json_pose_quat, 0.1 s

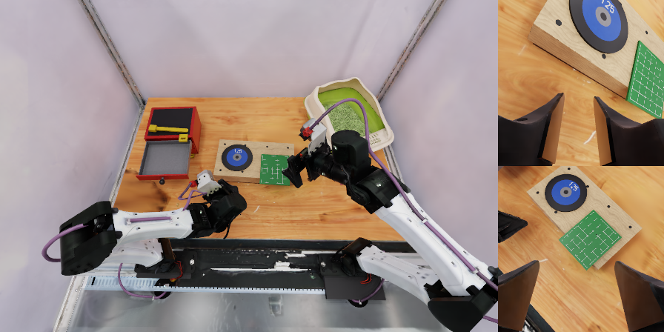R 247 -111 259, 64 62 -46, 69 -72 0, 87. L 232 97 90, 90 0 -43, 26 -81 53, 35. Camera -115 11 854, 50 2 -86, 2 -100 -2
{"right": {"position": [0.247, -0.111, 0.259], "rotation": [0.195, -0.794, -0.320, -0.479], "gripper": 0.087}, "left": {"position": [0.232, 0.097, 0.090], "rotation": [0.163, 0.806, 0.261, 0.506], "gripper": 0.035}}

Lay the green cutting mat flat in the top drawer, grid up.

{"right": {"position": [0.246, -0.107, 0.260], "rotation": [0.203, -0.786, -0.325, -0.485]}, "left": {"position": [0.237, 0.067, 0.092], "rotation": [0.232, 0.733, 0.343, 0.540], "gripper": 0.036}}
